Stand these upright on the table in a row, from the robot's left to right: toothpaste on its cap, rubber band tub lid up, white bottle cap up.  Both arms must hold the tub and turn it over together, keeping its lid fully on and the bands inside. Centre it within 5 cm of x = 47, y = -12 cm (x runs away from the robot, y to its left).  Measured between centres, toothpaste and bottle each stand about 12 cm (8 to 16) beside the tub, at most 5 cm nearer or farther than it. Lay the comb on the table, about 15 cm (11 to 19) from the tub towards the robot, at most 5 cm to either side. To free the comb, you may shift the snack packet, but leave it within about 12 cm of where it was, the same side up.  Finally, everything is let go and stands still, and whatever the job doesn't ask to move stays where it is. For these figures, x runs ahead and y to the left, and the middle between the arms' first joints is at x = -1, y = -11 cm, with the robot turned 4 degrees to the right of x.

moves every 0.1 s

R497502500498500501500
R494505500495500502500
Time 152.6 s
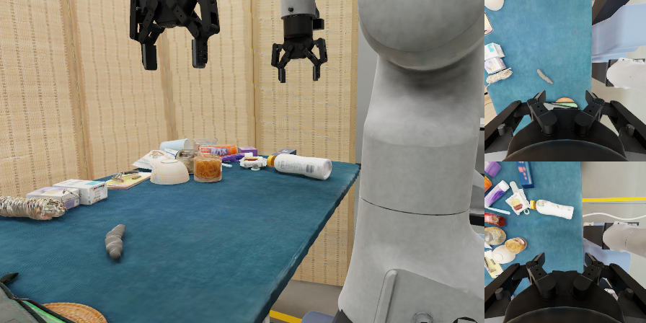C511 R538495495505600499586496449085e637405438 L475492386501600500586500449085e577406327

R486511500488500504500
R478517501482500507500
R465527503473501511500
R454535506467502514500
R444543512465506517500
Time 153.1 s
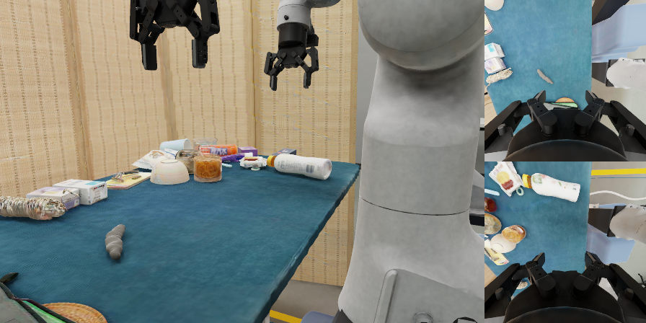C511 R530501494491596473585494448085e629402446 L475492386501600500586500449085e577406327

R437549519464510518500
R432556528468517519500
R429562536472522518500
R430569544480527516500
R432574550487531514500
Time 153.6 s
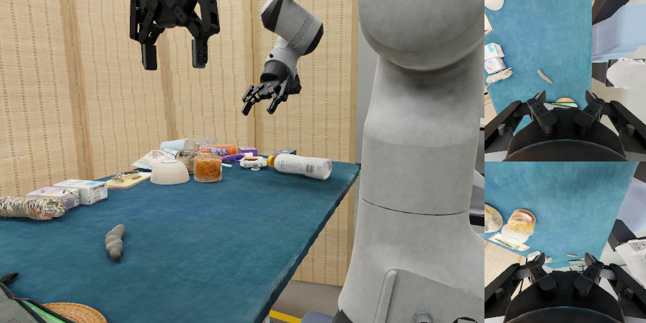C511 R507518503455572446570491430085e599400466 L475492386501600500586500449085e577406327

R439576552495532510500
R446576553501532506500
R457567547505528502500
R464557540508524500500
R474542529508517499500
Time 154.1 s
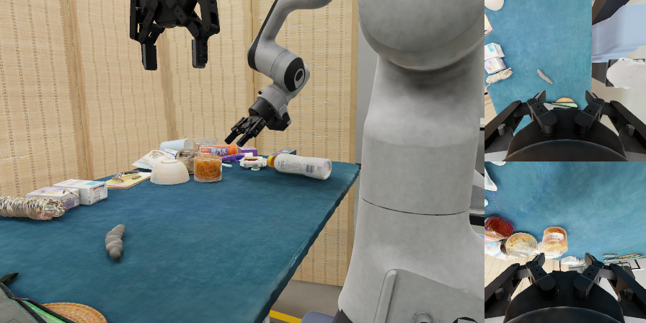C511 R491541520433567468539496408085e574408476 L475492386501600500586500449085e577406327

R481530521507512498500
R488518514505507499500
R493511509504504499500
R496507506503502500500
R497506503
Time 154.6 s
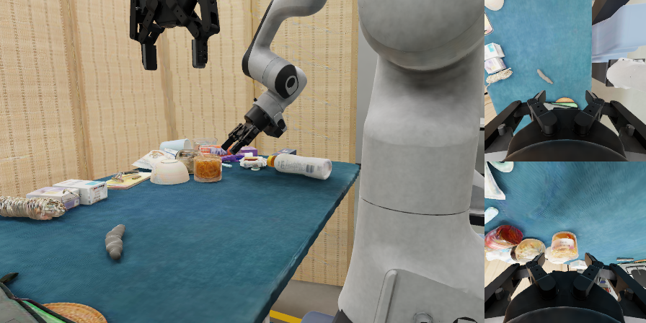C511 R488546524431569476532498405085e569411477 L475492386501600500586500449085e577406327

R498506502
R498506502
R498506502
R498506502
R498506502
R498506502
R498506501
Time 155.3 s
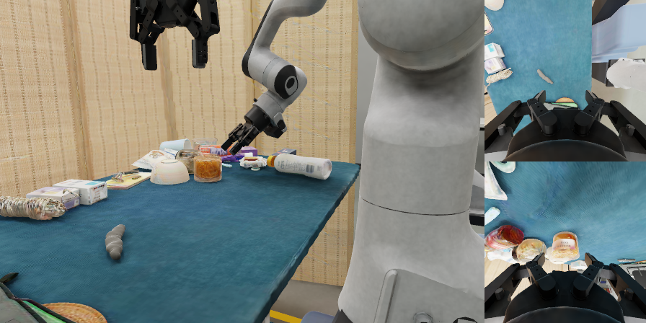C511 R488546524431569477531500405085e569412477 L475492386501600500586500449085e577406327

R498505500
R499503500
hold
hold
hold
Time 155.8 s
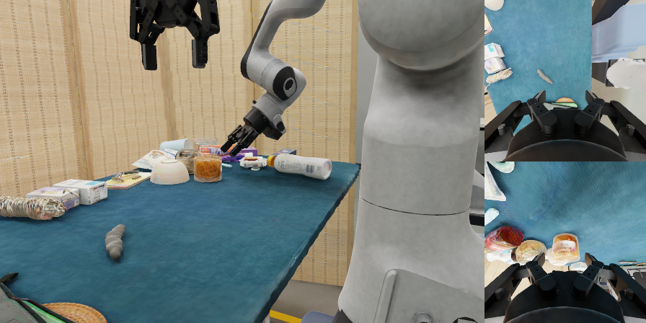C511 R487548524432569478531500405085e567413477 L475492386501600500586500449085e577406327

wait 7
R497502498
R493505497
R487512494
R481518491
R478520490
R476520490
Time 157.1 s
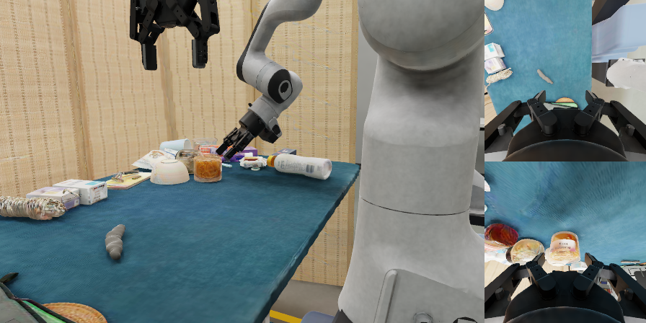C511 R483550522431569478531500405085e565414477 L475492386501600500586500449085e577406327

R482515494
R483510497
R485506498
R487504499
R488504498
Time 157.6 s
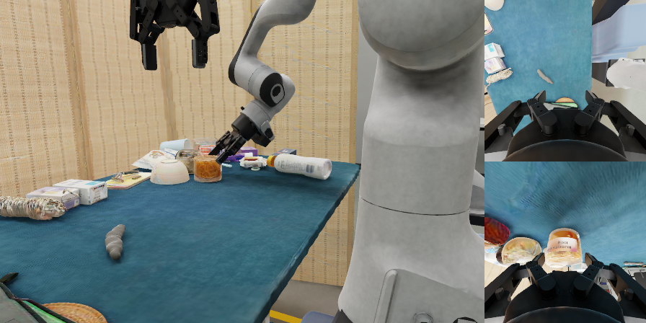C511 R478552520431569478532501405085e561417477 L475492386501600500586500449085e577406327

R488504497
R488505497
R489505497
R489505496
R489505496
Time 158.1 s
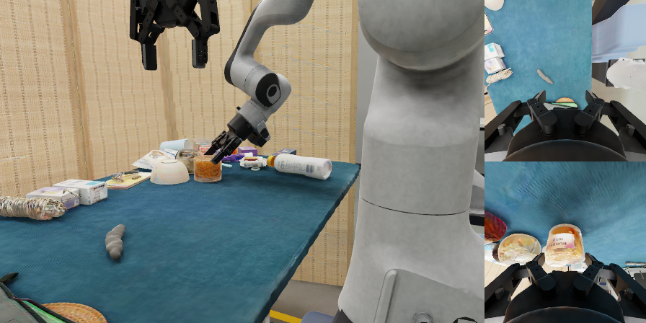C511 R474552519431569478532502405085e560417477 L475492386501600500586500449085e577406327

R491505497
R494505498498501498500
R496505498498501498500
R497505499498501498500
R498504499498501498500
R498504499498501498500
R498504499498501498500
R498504499498501498500
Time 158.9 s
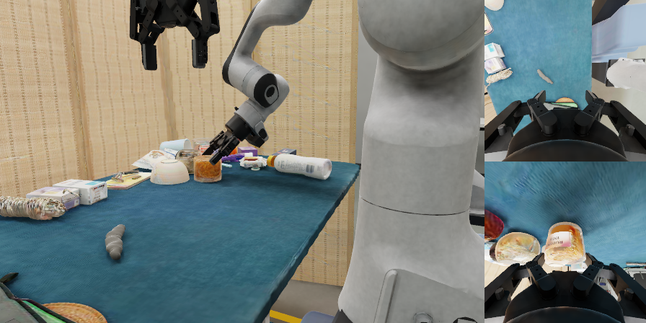C511 R473552519431569478532502405085e559418477 L475492386501600500586500449085e577406327

R498504499498501498500
R498504499
R498503499
R499502499
hold
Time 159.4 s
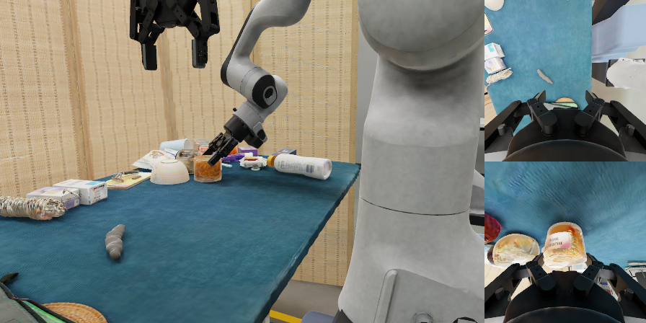C511 R472553518431569478531500405085e558419477 L475492386501600500586500449085e577406327

hold
hold
hold
hold
hold
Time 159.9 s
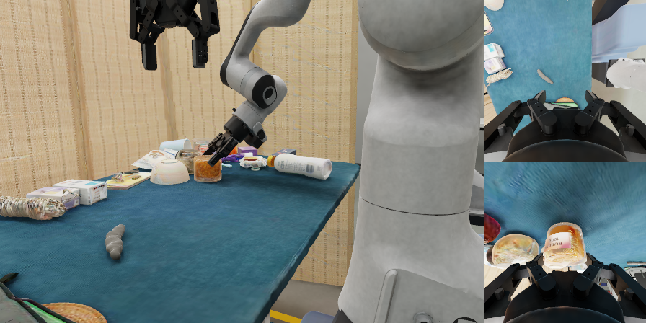C511 R472553518432570477532500405085e558419477 L475492386501600500586500449085e577406327

hold
hold
hold
R501499500500500500481 L501500502501500497500
R501499500500500500481 L501501504501500495500
R502494499500500500483 L503501510503501487500
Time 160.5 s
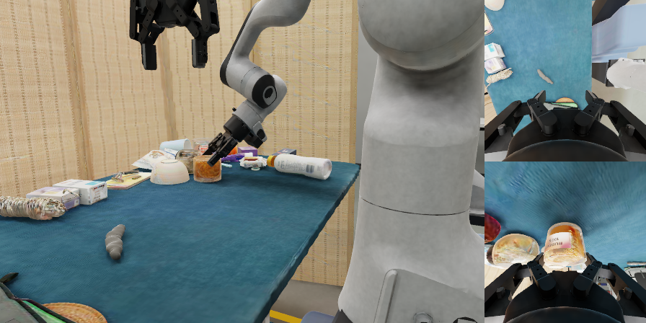C511 R472553518432570477532500405081e559418477 L475492386501600500586499449085e575405328

R502489499500500500485 L505502517505501479500
R502474497500500500485 L507502526508503469500
R502459496500501501485 L506502534511504462500
R502439486500499502490 L504501541514505457500
R503425474500497502490 L502500546517505454500
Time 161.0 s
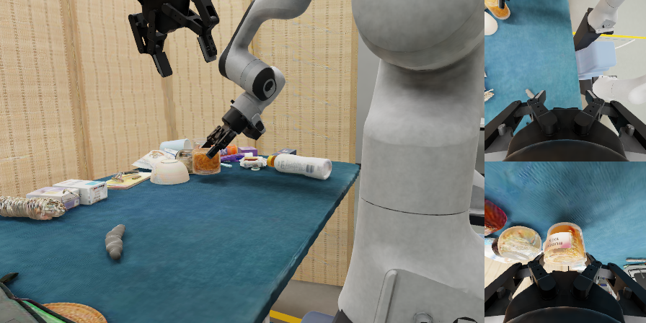C511 R471545518433571477533500405080e563415475 L480491395537592514580475446085e559400334

R505419454499493502490 L498497549520505453500
R506417437499490502490 L495495550522504454500
R507420425499488501490 L491492551525503456500
R508423420499487501490 L488490551527502458500
R509425419499487501490 L484489551531500461500
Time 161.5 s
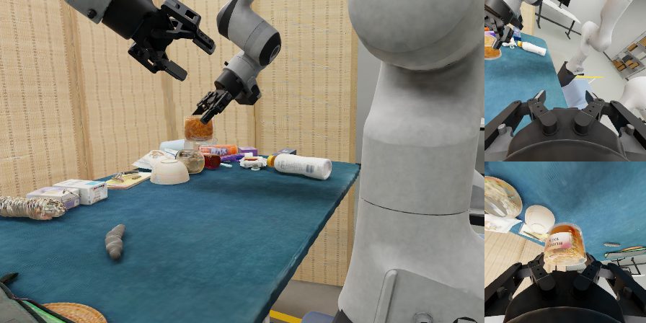C511 R468518498437570467546500411080e581403465 L482488413578551535559455433085e529400351

R510426421499487501490 L481488550533498463500
R511428423500486501490 L476488548536495466500
R511428424499486501490 L473488546538492468500
R511432426499486501490 L469489544541489472500
R511435428498486501490 L467490543542486474500
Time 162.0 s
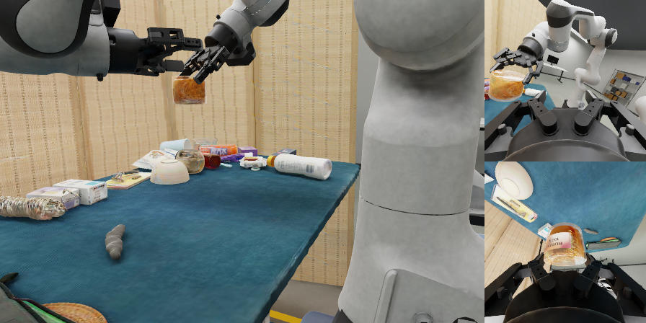C511 R466492471443571458560502420080e600398458 L476482432583496555551467420085e506411364

R512445438497488500490 L466492540543483478500
R511453447497489500490 L466494537542481481500
R509466462497492500490 L469496530537482486500
R507475473498494500490 L472498523533483490500
R507485481497495499490 L477499517525487494500
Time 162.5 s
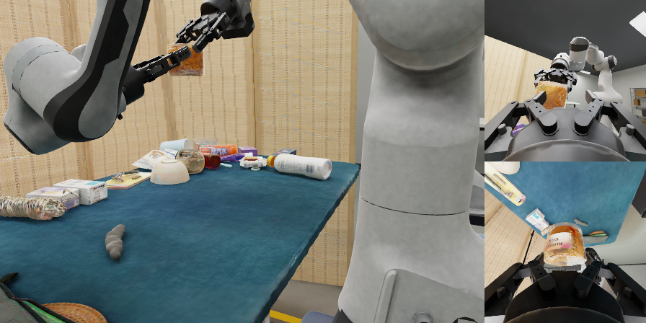C511 R467478456446570453567502426080e608398455 L467480445564453561565492425085e493423370

R507491485497496499490 L482499512518490496500
R506494489497497499490 L488499506512495498500
R506495490497497499490 L491498502508497499500
R506495492497497499490 L493498499505499499500
R506495492497497500490 L493498498504499499500
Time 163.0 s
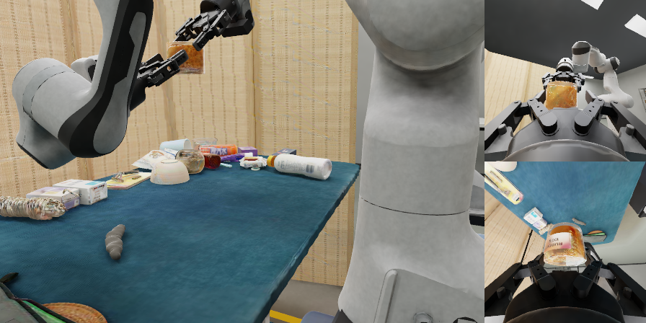C511 R468478454447570452568502427080e609398455 L465480448560447560570498428085e490427372

R505495493498498500490 L494499498504499499500
R505495493498498500490 L495499498504500499500
R505495493498498500490 L496499499503500499500
R505495493498498500490 L496500499503500499500
R505495493498498500490 L496500499503500499500
R505495494498498500490 L496500499503500498500
R505495494498498500490 L496500499503500498500
R504495496 L496500499503500498500
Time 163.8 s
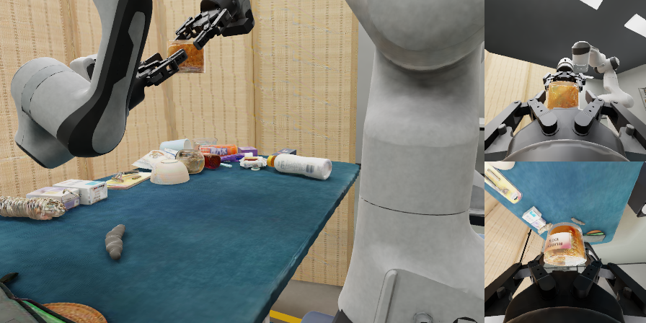C511 R468477453448570451569501428080e609398455 L464480447560446559570499428085e489427371

R504497497 L496500499503500498500
R503497497 L496500498503500498500
R503498497 L496501499503500499500
R503498497 L496501499
R503498497 L497501500
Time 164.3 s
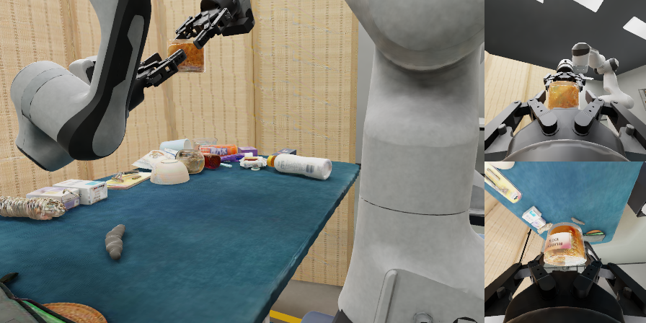C511 R468477453448570451569501428080e609398455 L464480447559445558570499428085e489428371

R503498497 L498500500
R503498498
R502498499
R502499500
hold
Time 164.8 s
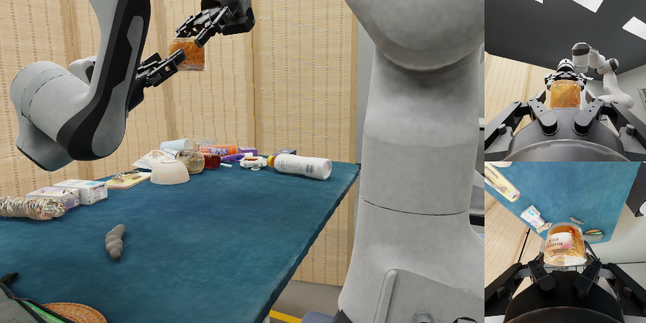C511 R469476452448570450570501428080e610398455 L464479447560445558570500428085e488428371

hold
hold
hold
hold
hold
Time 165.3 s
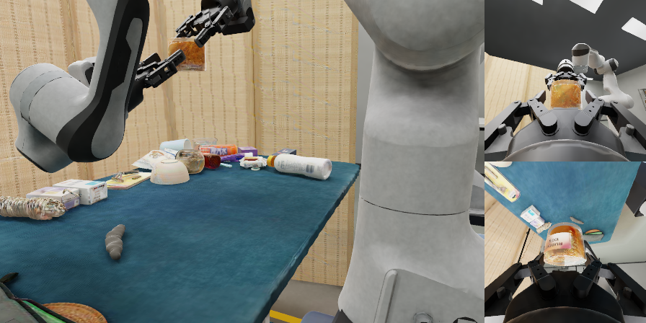C511 R469476452448570450570500428080e610398455 L463480447559444558570500428085e488429371

hold
hold
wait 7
L503500502
L506500505
L510500509
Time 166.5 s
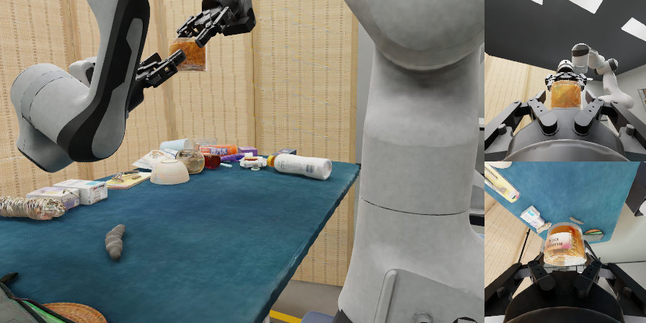C511 R469476453448569450569500428080e610398455 L464479448560444557569500428085e488429372

L513500511
L512501510
L512502511
L512503511498498500500
L511503511497498500500
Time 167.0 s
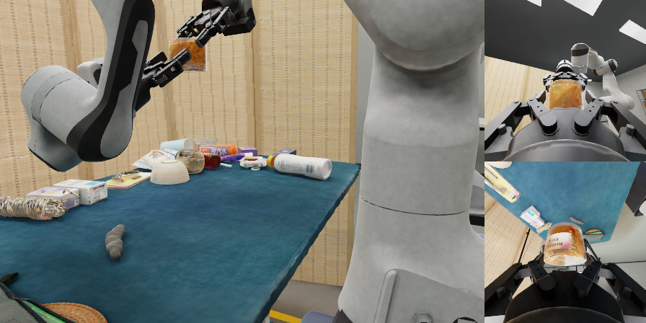C511 R469476453448569450569500428080e610398455 L466479450560442556569501427085e488429372

L512503511497498501500
L512502511497498501500
L511502510497498501500
L511501510497498501500
L511501509497498501500
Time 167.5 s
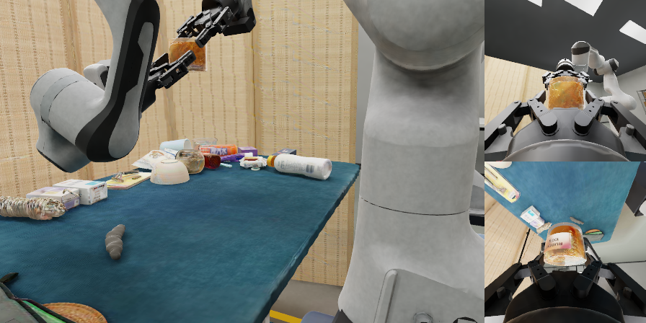C511 R469476453448569450569500428080e610398455 L468479452559442555569501427085e489429373

L510501508497498502500
L509501507497498502500
L508500506497498502500
L507500505496498501500
L507500505496498501500
L507500504496498501500
L507500504496498501500
L507500504497498501500
L506500505497498502500
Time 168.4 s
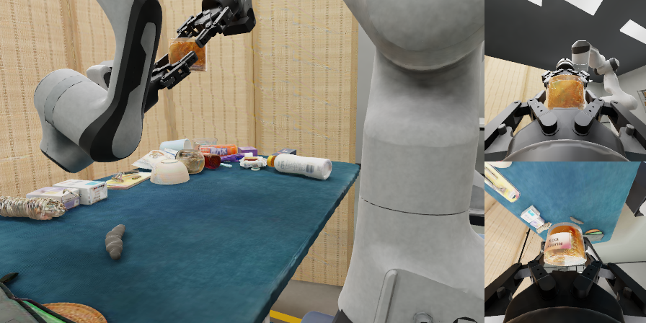C511 R469476453448569450570500428080e610398455 L469480453559442556569501428085e489429374

L506500505497498502500
L506500505497498502500
L506500505496499501500
L506500505496499501500
L506499504497499501500
L506499503497499501500
L505500503497499501500
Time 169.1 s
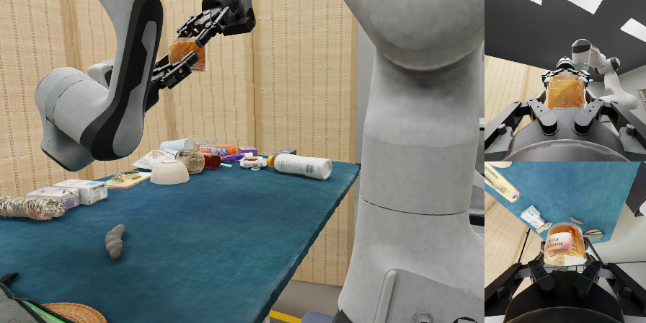C511 R469476453448569450570500428080e610398455 L469479453559442556569501428085e490428373

L505500503497499501500
L505500503
L505500503
L505500503
L505500503
L504500502
L503500502
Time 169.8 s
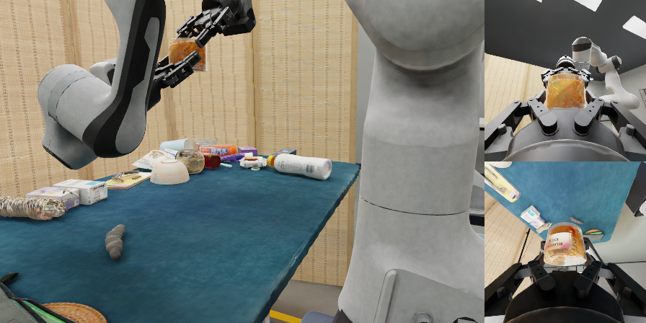C511 R469476453448569450570500428080e610398455 L471479454559444558570500428085e490427373

hold
hold
L499501498
L499501498
hold
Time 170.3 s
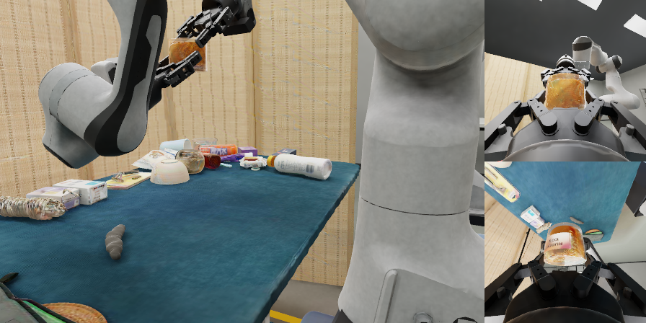C511 R469476453448569450570500428080e610398455 L471480454559444558570500429085e491426373

hold
hold
hold
L499499500500500500481
L499499500500500500481
L500499500501500500485
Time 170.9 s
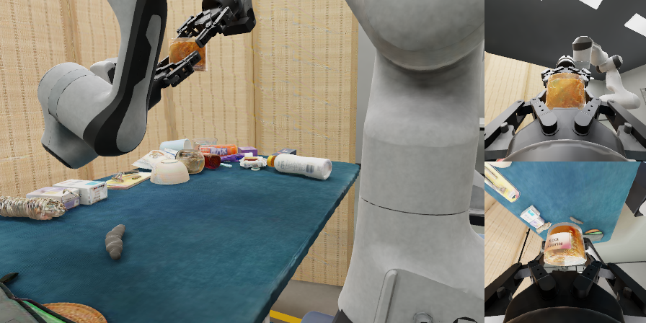C511 R469476453448569450570500428080e610398455 L470480454559445559570500429078e491426373

L501499500501501500488
L501499500501501500488
L501499500501501500488
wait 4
R499500500499500499490 L500499500500501498490
R499500500498500498490 L500498500499501497490
R499500501495500494490 L500498501496501494490
R498499501491500491490 L500498501492501491490
R497499502487500487490 L499497501488500487490
R496498502484499483490 L499496501484499484490
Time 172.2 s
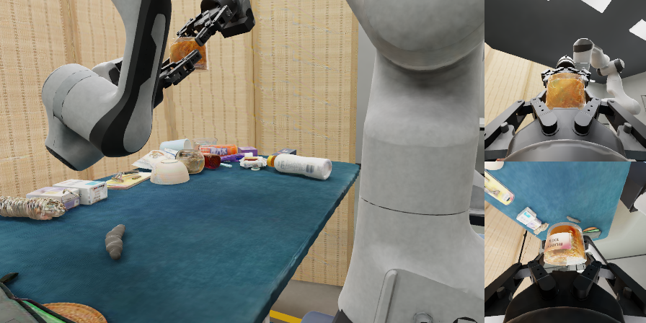C511 R469476453452568445568490428080e607398456 L471480454556444561569490428078e492425373

R496498502480498479490 L498496501479499480490
R495498502477498476490 L498495501476499478490
R495499502473497472490 L497495500472499474490
R495499501470497469490 L497495500469499471490
R495500500468497466490 L497495499466498469490
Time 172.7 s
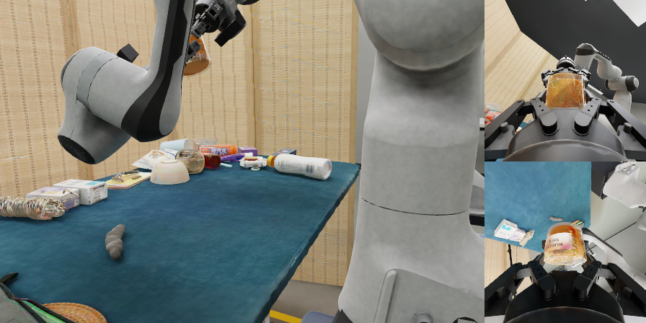C511 R468476455469560426559452436080e593400461 L471479455541451577559451436078e501416368

R495500499466496465490 L497495499465498467490
R495501498465496465490 L496495498465498467490
R496501498465496465490 L496495499465498466490
R497501497465496465490 L497495499465498466490
R498501498465495465490 L498495500465497466490
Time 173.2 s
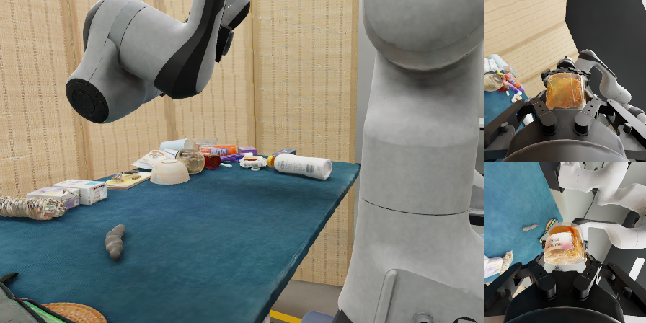C511 R466477456487532406532412466080e573408469 L470478454527475593531411467078e520404358

R500501498465495465490 L498495501465497466490
R501501498465495466490 L499495502466497466490
R502501497465495466490 L499496502466497467490
R502501496465495466490 L499496502466498467490
R503500496465495467490 L499497502466498467490
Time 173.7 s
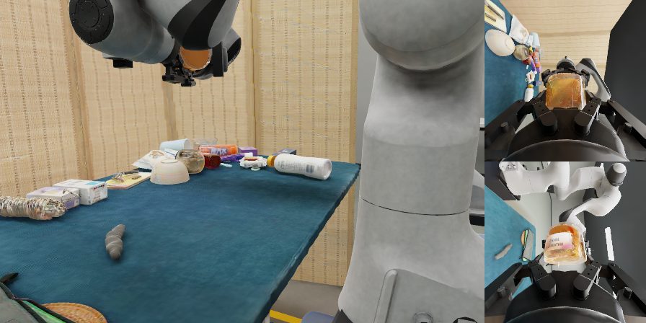C511 R466479456493497400497400503080e559418476 L470477454521503598496400504078e538398350

R503499496465495467490 L499497502466499467490
R504499497465496467490 L499497503466499467490
R505499498464497467490 L499498504466500467490
R506499498465498467490 L500499505466500467490
R506499498465498467490 L500499506466500467490
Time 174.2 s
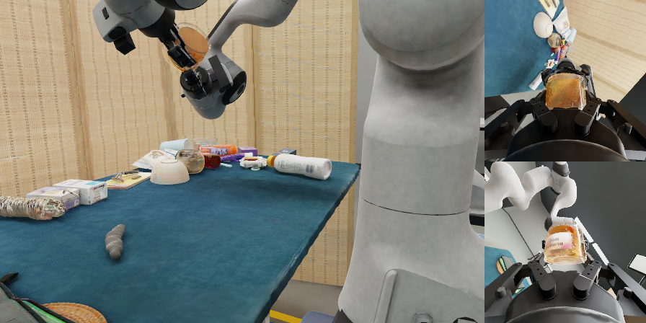C511 R466479454485457411456422545080e553425482 L470476453530536589456423546078e544398347

R506498499465499467490 L500500506467499467490
R505498499465499467490 L499501506467500467490
R505498499468499468490 L499502506469500468490
R504497500469500470490 L498502506471500469490
R503496501473500473490 L499501506475501473490
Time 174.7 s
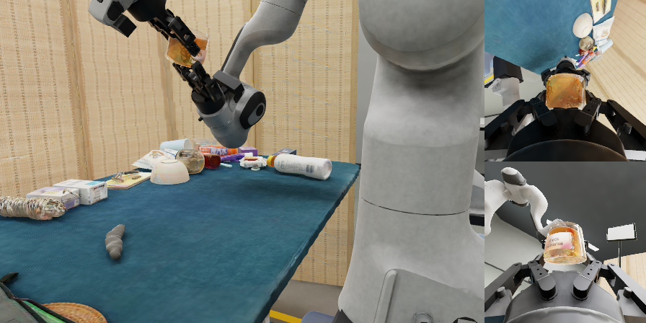C511 R468480452466435433434466567080e553426483 L470476453545554571434466567078e539398351

R503494501476501476490 L499500506478501475490
R503492501481500480490 L499499506482501479490
R502492501484500483490 L499499506485501482490
R501492501489500487490 L498499505489501487490
R500493501492500489490 L498500504491500490490
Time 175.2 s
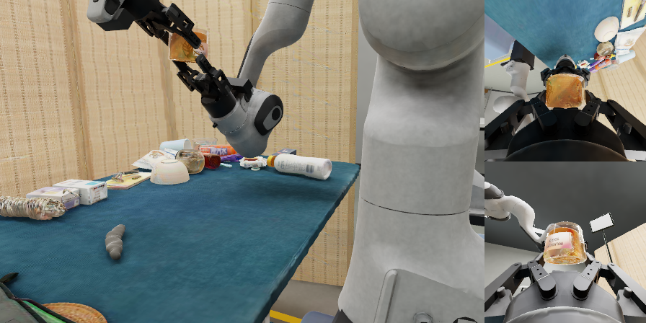C511 R469480452452430447430494571080e556423482 L471475454557556560430494571078e531400355

R499494500495500492490 L497501503494500494490
R499494500497500494490 L497502502496500496490
R498495500498500496490 L496502502497500497490
R497495500499499496490 L496503502497500498490
R497495500499499496490 L495503502
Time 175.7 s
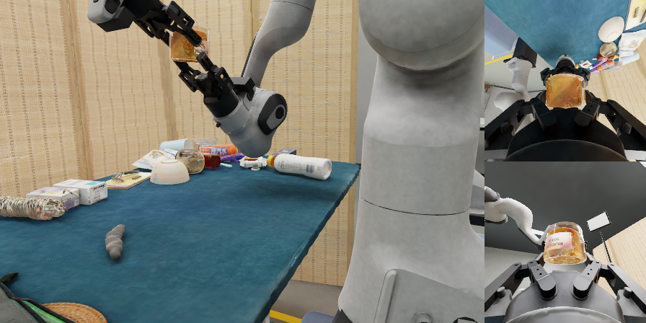C511 R470479453450429450430498572080e557422482 L471475454559556559430498571078e530400356

R497496500499499497490 L496503502
R497496499499499497490 L496503501
R497496499500499497490 L496503501
R497496499500499497490 L496503501
R497496499500499497490 L496503501
R497496499500499497490 L496503501
R497496499500499497490 L496503501
